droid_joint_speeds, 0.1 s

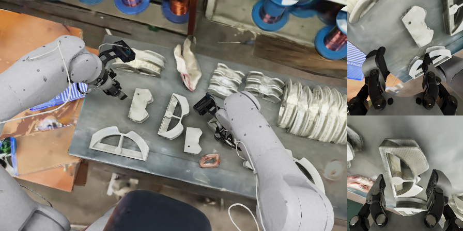R joints 41 -92 -64 -78 42 -20 49, 460 -92 144, 0 -2 -100, 90 -43 1, 85. L joints 113 58 -98 -98 -53 -17 -45, 432 281 252, 11 -23 -97, -43 -89 16, 67. Camera 200 -4 1213, 22 9 -97, 37 -93 0

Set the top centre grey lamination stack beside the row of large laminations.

[-0.08, 0.06, 0.08, 0.06, -0.03, 0.02, 0.08, 0.62, 0.00, 0.00, 0.00, 0.00, 0.00, 0.00, 0.00, 0.44]
